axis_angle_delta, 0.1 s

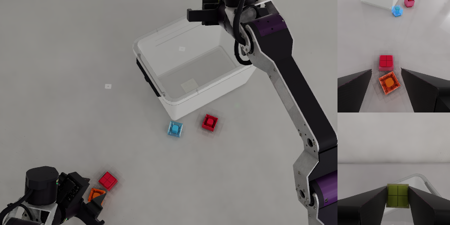R 585 -122 270, 77 12 -63, 7 -99 -9, 31. L 254 171 55, 47 -44 -76, -68 -74 1, 50. Camera 49 11 946, 40 -2 -92, -5 -100 0

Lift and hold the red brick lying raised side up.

right position: 0.0 -0.3 -2.4; rotation: -0.35 0.91 0.21 3.9; gripper: 0.0
left position: 0.8 -0.6 -1.4; rotation: -0.30 -0.03 0.95 0.4; gripper: 5.0
